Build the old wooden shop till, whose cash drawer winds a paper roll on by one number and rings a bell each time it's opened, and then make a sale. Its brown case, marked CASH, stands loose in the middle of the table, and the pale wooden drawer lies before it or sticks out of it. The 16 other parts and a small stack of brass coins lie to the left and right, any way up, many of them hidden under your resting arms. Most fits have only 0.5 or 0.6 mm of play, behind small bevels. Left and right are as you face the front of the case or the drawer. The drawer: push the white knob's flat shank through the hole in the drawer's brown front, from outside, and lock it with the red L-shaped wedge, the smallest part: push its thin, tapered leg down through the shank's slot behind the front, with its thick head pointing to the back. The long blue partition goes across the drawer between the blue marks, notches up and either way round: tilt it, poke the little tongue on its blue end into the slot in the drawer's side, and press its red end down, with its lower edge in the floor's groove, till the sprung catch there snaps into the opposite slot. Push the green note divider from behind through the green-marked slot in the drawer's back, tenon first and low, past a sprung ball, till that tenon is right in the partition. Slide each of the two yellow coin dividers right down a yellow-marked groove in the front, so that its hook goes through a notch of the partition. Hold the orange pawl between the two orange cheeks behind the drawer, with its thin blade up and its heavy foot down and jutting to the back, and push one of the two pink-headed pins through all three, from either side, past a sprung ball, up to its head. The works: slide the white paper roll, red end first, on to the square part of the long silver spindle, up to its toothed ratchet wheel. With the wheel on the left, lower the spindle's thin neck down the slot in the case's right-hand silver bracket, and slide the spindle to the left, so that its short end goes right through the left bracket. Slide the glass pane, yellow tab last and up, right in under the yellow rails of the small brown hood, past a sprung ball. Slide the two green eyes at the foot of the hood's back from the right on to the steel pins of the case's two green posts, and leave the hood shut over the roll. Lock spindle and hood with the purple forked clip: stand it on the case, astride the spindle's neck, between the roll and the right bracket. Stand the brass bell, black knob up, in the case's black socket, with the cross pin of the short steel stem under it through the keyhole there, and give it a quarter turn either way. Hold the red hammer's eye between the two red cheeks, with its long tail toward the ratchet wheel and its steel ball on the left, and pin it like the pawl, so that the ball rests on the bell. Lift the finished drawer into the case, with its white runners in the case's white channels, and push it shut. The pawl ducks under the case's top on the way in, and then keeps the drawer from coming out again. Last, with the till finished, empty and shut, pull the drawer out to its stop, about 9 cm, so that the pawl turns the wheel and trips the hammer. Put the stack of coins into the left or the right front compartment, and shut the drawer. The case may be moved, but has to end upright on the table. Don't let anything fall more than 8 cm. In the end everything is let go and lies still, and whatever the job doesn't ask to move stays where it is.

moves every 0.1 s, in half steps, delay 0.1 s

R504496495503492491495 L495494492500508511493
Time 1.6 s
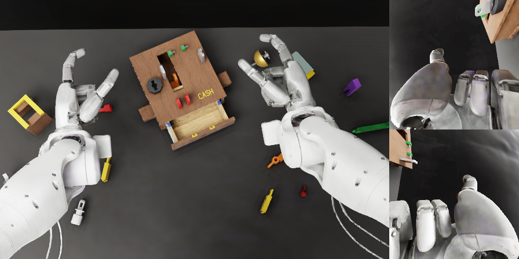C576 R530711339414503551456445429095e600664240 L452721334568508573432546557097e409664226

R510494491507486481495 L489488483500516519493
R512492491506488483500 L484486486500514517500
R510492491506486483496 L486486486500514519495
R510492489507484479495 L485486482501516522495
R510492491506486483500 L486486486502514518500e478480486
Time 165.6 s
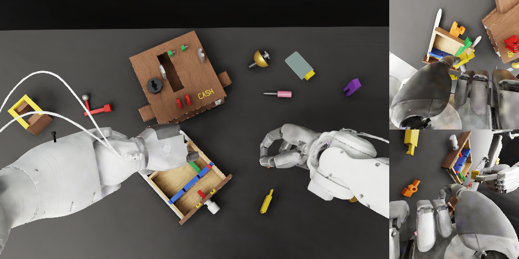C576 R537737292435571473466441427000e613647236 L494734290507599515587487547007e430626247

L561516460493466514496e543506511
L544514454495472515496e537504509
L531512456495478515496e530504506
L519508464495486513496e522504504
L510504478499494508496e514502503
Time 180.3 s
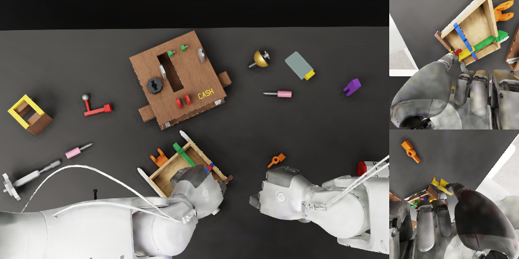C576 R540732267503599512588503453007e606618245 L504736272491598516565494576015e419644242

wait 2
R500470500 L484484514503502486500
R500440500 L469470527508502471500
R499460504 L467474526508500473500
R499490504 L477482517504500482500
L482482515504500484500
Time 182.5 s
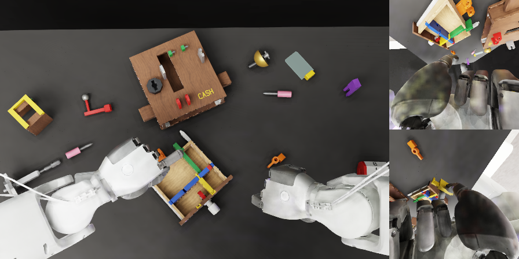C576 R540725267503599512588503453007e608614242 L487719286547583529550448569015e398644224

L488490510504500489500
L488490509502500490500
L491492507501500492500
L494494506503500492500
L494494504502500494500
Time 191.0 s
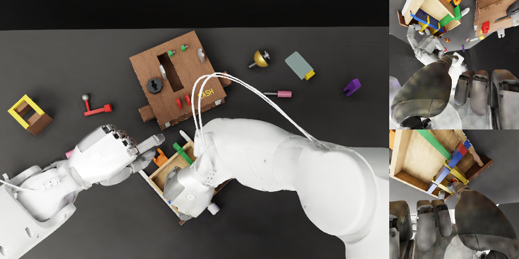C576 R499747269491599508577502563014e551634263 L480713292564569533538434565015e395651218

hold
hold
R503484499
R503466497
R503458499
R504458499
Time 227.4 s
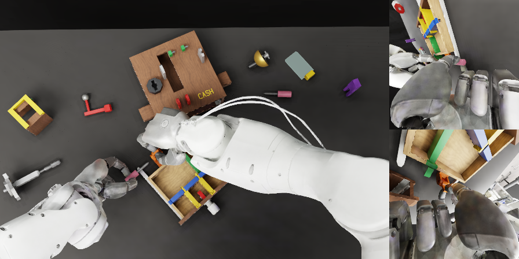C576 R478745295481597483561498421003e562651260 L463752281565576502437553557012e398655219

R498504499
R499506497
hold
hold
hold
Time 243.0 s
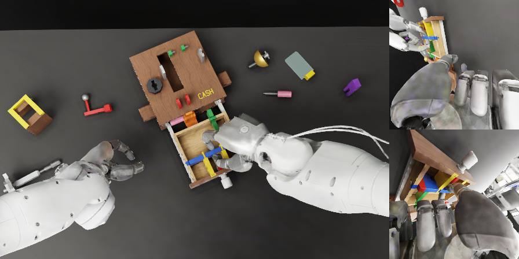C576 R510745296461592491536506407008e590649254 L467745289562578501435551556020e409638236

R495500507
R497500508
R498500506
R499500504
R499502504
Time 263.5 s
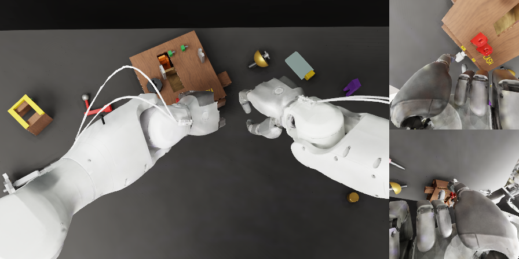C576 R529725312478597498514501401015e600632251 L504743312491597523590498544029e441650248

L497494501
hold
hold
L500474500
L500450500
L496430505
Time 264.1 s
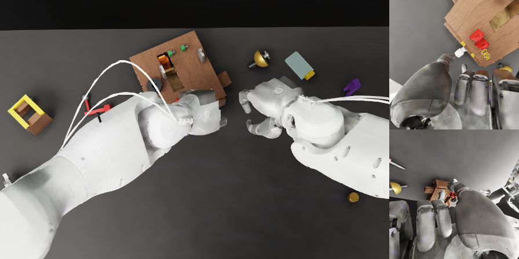C576 R529725312478597498514501401015e600632251 L504737312491597523590498544029e438646248

L497422501
L497454503
L497490503
hold
hold
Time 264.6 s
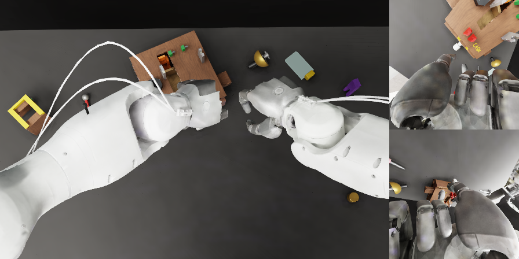C576 R529725312478597498514501401015e600632251 L504726312491597524590498544029e433638248

L481500500500496500500e488494498
L431496496498482499500e453476488
L377488492499466496500e417458472
L345486481498454493500e395450454
L346484466496450492500e398452442
L377486458496456492500e415462442
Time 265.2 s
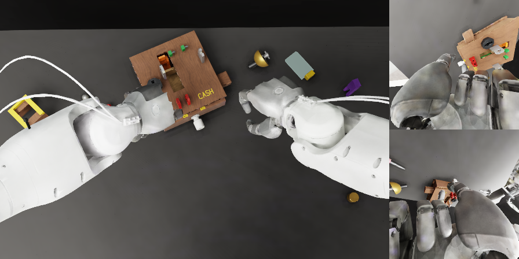C576 R529725312478597498514501401015e600632251 L477724308489598518574496567029e417630242

L424490470498472493500e447478460
L472496490499490497500e480492484
L496498501
hold
hold
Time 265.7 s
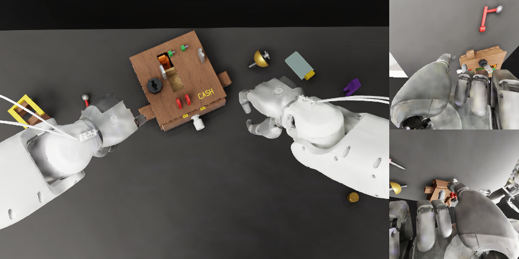C576 R529725312478597498514501401015e599632251 L463723303489598515562495578029e406625234

hold
R494502504501498498500e494502504
R477502522503492499500e481512512
R455504537504484499500e462522523
R433506544502480501500e445532529
R421508544501478503500e434540529
R413510535499480502500e430546524
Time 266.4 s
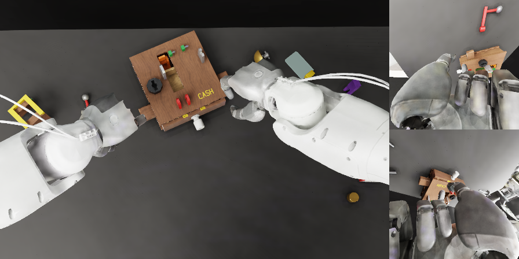C576 R518726321478597498526503403015e590638256 L463723303489598515562495578029e406625234

R415512525497482503500e429546519
R424514515494486506500e434542512
R443512505494490504500e449534505
R466508500497494503500e470520502
R486504497e489508500
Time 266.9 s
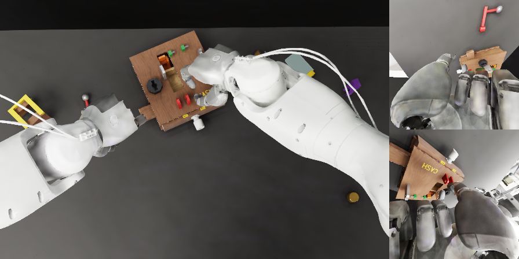C576 R499728327475596491538502408015e575648260 L463723303489598515562495578029e406625234

R497502497
hold
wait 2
R498508499500500500508
R498514499500500500508
R494514498
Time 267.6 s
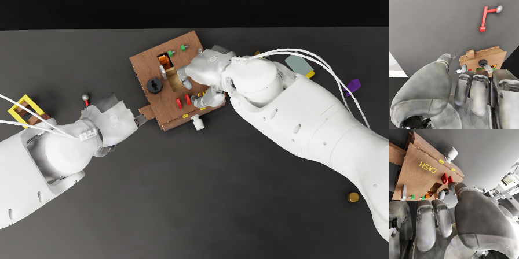C576 R498729326474596491538501407020e573649260 L463723303489598515562495578029e406625234

R494514498
R497510497
R499508497
R498508499
R496510499
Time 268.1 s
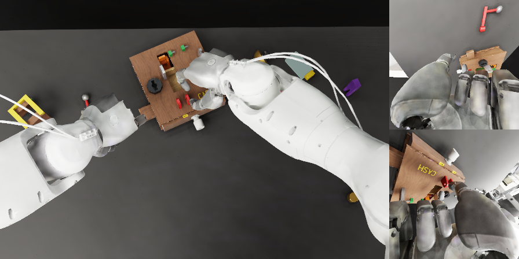C576 R498732326474596491538501407021e572651259 L463723303489598515562495578029e406625234

R496508499
R496508499
R496508499
R497504497
R498504499500498500505
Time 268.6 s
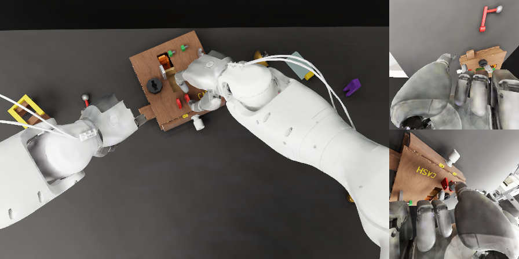C576 R497734326474596491538501408021e570652259 L463723303489598515562495578029e406625234

R500506500500500500505
R497506497
R496506499
R497508501
R498508499
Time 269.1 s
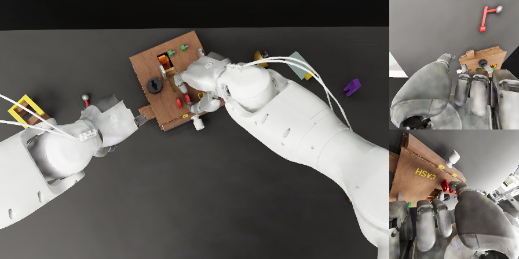C576 R497736326474596491538501407025e569653259 L463723303489598515562495578029e406625234

R497506497
R498502499500498500473
R500500500500498500473
R500500500500500500489
R498500499500500500488
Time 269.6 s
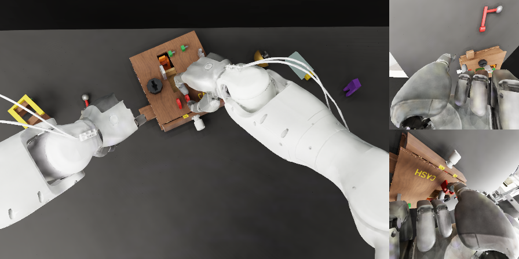C576 R496737325474596490539501408015e569654259 L463723303489598515562495578029e406625234

R498500499501500498488
R500498500
hold
hold
hold
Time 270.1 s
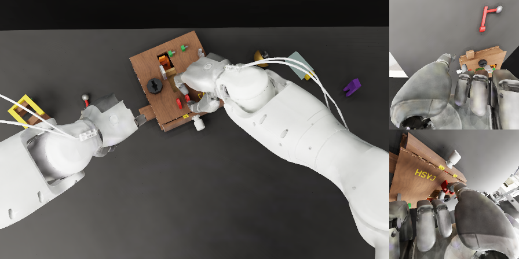C576 R496737325475596491538501408015e569653259 L463723303489598515562495578029e406625234

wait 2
R496498488500506500490
R491498478500512500490
R492498476499512502490
R490498475499514502490
R488498474499514502490
R490500475499512502490
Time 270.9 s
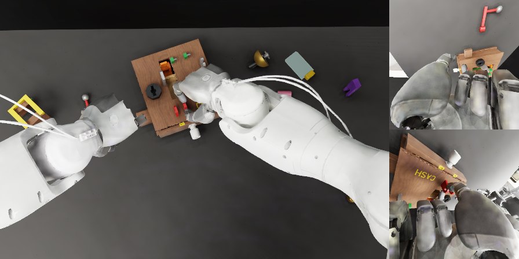C576 R495737320475597494528501404015e574653258 L463723303489598515562495578029e406625234

R490500475500514500490
R490498475500514500490
R490498475499512502490
R493498485499506502490
R494498487499506502490
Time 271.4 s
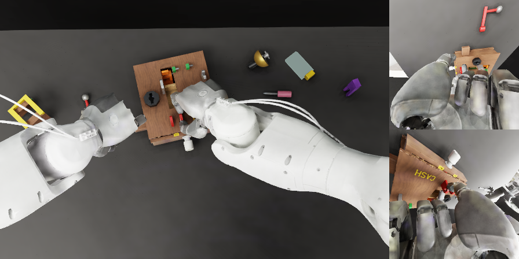C576 R493737314474597497517501401015e577653257 L463723303489598515562495578029e406625234

R493500485500510500490
R491500484500510500490
R491498484499508502490
R493498485499506502490
R494500487499506502490
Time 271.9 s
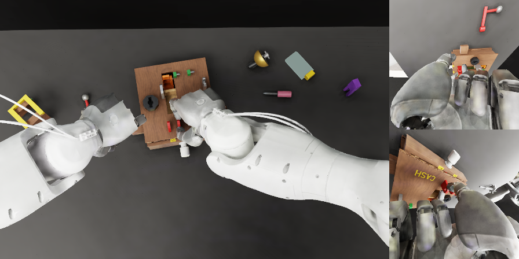C576 R492737310474597499509501400015e577654257 L463723303489598515562495578029e406625234

R494500487499506502490
R494498487500506500490
R495498490
R495500492499504502490
R495500492
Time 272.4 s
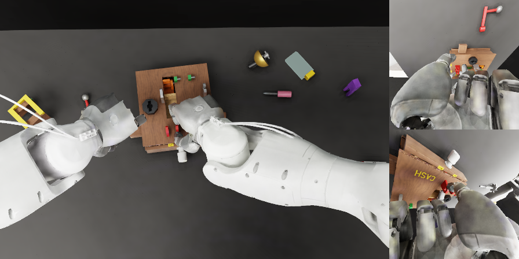C576 R491737307474596500504501400014e577654257 L463723303489598515562495578029e406625234

R495498490500504500490e494488506
R495498490e494486506
R495498492500504500490
R495500492
R495500492499504502490
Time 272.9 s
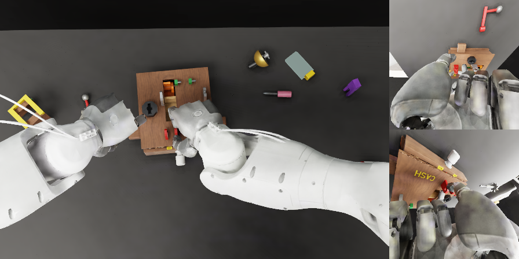C576 R490737306474597501501501400014e577653257 L463723303489598515562495578029e406625234

R495500492
R495500492499504502490
R495500490e491488507
R495502490500504500490e488484509
R495500492
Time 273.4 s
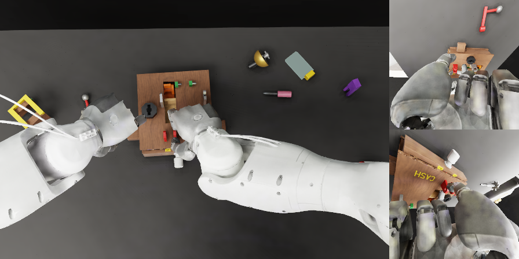C576 R490737304473596503497502400014e576653258 L463723303489598515562495578029e406625234

R496500494
R498502495
R498502495
R496500494
R496500494
R498502495
R498502495
R498500495
R498500495499498502517
R498502495497498501517
R501484496498500499511 L500470500500500500510
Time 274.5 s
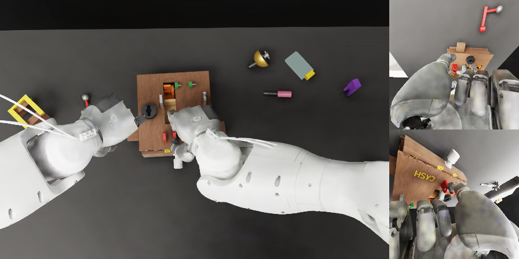C576 R489737304473596503497502400019e575651258 L463723303489598515562495578029e406625234

R509468499 L500440500500500500510
R506472502 L499446504503498499517
R505482504 L497466501500498500514
R504486501 L498472499500500500507
R506488502 L500472500
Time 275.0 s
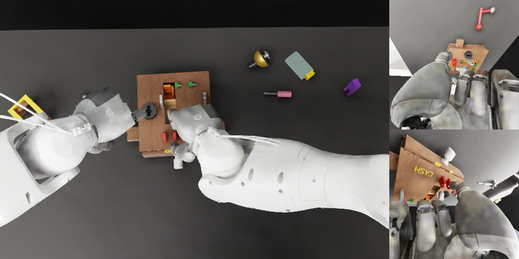C576 R490731303473596502497501400025e575644260 L463712303489598515561495579050e404620231

R506488502 L499472502
R506488502 L499470502
R504488501e494472506 L500476500
R502494501e487472506 L500476500500500500513
R499496502 L500472500500500500513
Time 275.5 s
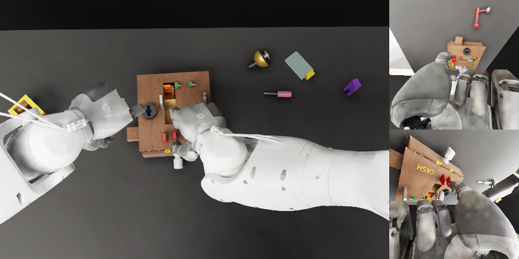C576 R491729303473596502496501400025e575639261 L463705303489598515562495579053e403617229

L499472502500500500506
L500472500
Re483476507 L500472500
Re478470507 L500474500
R497496503 L500476500
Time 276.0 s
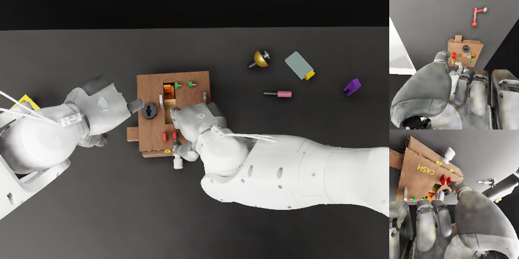C576 R491729303473596502496501400025e573636262 L463698303489598515562495578062e402614227

L500484500
L500486500500500500514
Re473468505 L500484500500500500514
Re468464506 L500484500500500500506
R497496501 L498486499
